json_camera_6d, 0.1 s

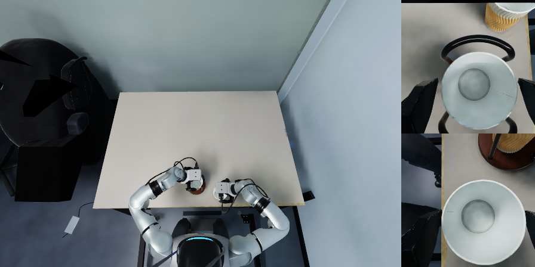R 99 300 940, -57 38 73, 1 -88 47, 77. L -23 242 939, 57 39 72, -1 88 -48, 80. Camera 1053, -1 -46 -89
{"right": {"position": [0.099, 0.300, 0.940], "rotation": [-0.825, -0.273, -0.495, 0.012, -0.884, 0.468], "gripper": 0.077}, "left": {"position": [-0.023, 0.242, 0.939], "rotation": [0.820, -0.265, -0.507, -0.010, 0.880, -0.475], "gripper": 0.080}}

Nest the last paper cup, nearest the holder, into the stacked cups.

{"right": {"position": [0.099, 0.300, 0.940], "rotation": [-0.825, -0.273, -0.496, 0.011, -0.884, 0.468], "gripper": 0.072}, "left": {"position": [-0.038, 0.229, 0.916], "rotation": [0.824, -0.258, -0.504, -0.009, 0.884, -0.466], "gripper": 0.081}}
